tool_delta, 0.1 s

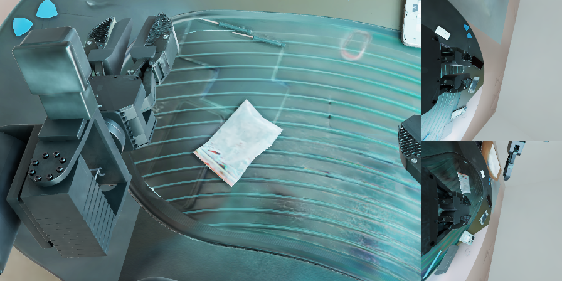R 222 680 192, -49 35 80, 85 -3 53, 0. L -92 619 293, 13 46 88, 97 -22 -3, 20. Camera 838, -2 97 26, 100 2 0

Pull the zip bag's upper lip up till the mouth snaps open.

R500507498498501502500 L461433507523486495499
